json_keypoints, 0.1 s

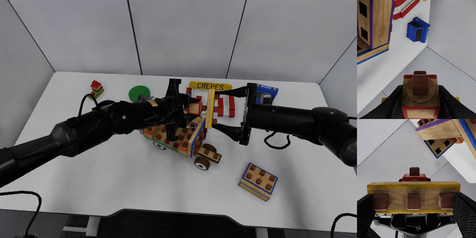R 342 -85 271, 33 90 -28, -67 1 -75, 77. L 352 -22 262, 55 -67 -50, 66 -1 75, 31. Camera 20 -8 695, 56 4 -83, 7 -100 0
{"right": {"points": [302.4, -193.1, 305.0, 373.8, -85.1, 307.4, 309.3, -84.4, 235.0]}, "left": {"points": [285.3, 58.7, 321.6, 368.5, -21.9, 281.1, 334.6, -21.6, 243.0]}}

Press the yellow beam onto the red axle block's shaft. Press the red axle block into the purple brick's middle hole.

{"right": {"points": [303.5, -192.9, 303.8, 361.8, -85.1, 290.4, 324.1, -84.7, 248.4]}, "left": {"points": [284.8, 59.2, 322.6, 357.8, -21.3, 270.8, 344.6, -21.1, 255.8]}}
